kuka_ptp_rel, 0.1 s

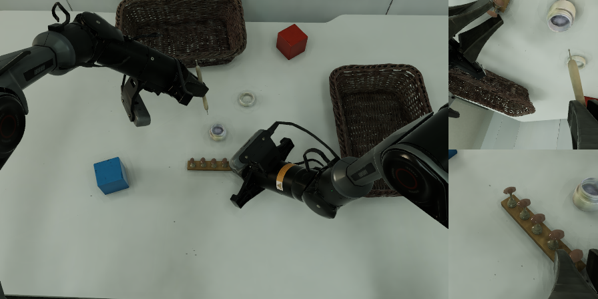R joints 39 127 -45 -13 -40 0, 327 -2 29, 49 60 -63, 77 -63 0, 20. L joints -11 124 -86 -55 52 -102, 432 76 139, 11 -69 -72, 84 45 -30, 8. Camera 0 6 751, 45 3 -90, 2 -100 -3

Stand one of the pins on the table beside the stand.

R: GRIP(19.6)
L: PTP_REL {A1 0.22, A2 0.14, A3 -0.05, A4 -0.46, A5 0.13, A6 -0.32}
L: GRIP(0.0)
